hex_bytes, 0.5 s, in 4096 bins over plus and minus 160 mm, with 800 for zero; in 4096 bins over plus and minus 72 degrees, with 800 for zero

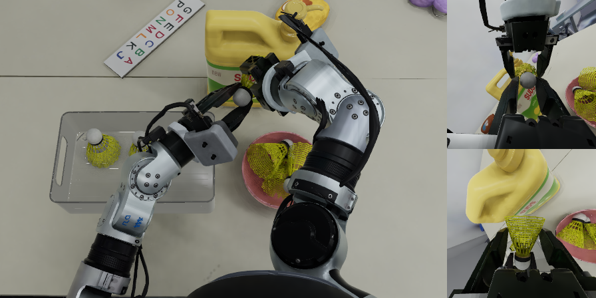R 47 571 343, -32 78 54, 57 61 -54, 48. L 24 560 311, 74 0 67, 50 67 -55, 25. Camera 742, 0 92 38, 100 0 0

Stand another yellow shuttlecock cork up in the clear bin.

8078047FF7FD8038038137FD7F08038068037FED39
